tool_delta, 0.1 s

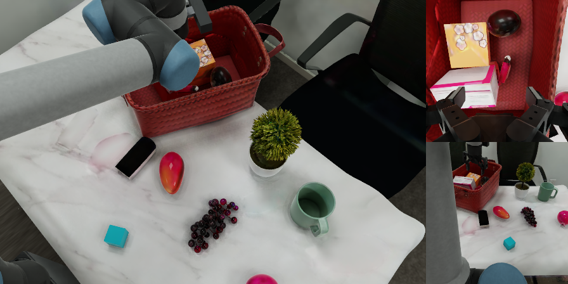R -89 704 577, 1 100 9, 34 8 -94, 85. Camera 896, 0 89 45, 100 0 0

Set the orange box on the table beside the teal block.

R553449538503501494500
